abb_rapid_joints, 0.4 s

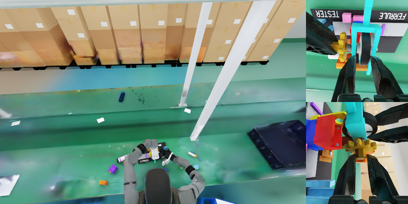R joints -31 -43 40 17 -41 -29 -15, 329 -45 114, 61 79 -10, 18 -2 98, 15. L joints -110 24 -105 34 -3 -31 -65, 329 9 138, 17 2 -99, -13 99 0, 22. Camera -47 25 1129, 66 -4 -75, -7 -100 -1
T_ROB_R: MoveAbsJ [-31.0,-42.7,39.8,17.4,-40.7,-29.3,-14.6], vmax, fine, tool0;
T_ROB_R: g_MoveTo 15.4;
T_ROB_L: MoveAbsJ [-109.8,23.9,-104.8,34.5,-3.0,-30.8,-64.7], vmax, fine, tool0;
T_ROB_L: g_MoveTo 21.8;

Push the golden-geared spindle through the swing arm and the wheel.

T_ROB_R: MoveAbsJ [-30.8,-43.0,39.6,17.3,-40.6,-28.8,-14.5], vmax, fine, tool0;
T_ROB_R: g_MoveTo 0.0;
T_ROB_L: MoveAbsJ [-113.6,25.9,-103.3,32.2,-6.6,-31.3,-68.9], vmax, fine, tool0;
T_ROB_L: g_MoveTo 21.5;
